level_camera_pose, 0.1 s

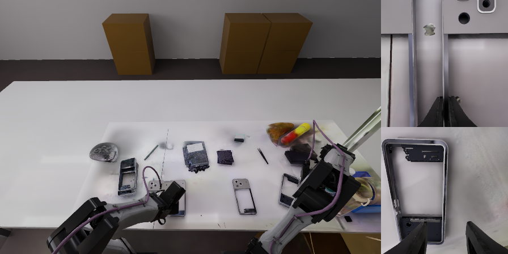R 520 755 361, 2 100 3, 90 -1 -43, 35. L -99 826 306, 0 91 42, 100 -1 2, 5. Camera 843, 0 72 69, 100 0 0
R630689340502600503590499457035 L475707327500591542600499502005

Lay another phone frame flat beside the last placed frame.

R629690339499600500591501457036 L474707326498591542600501503000
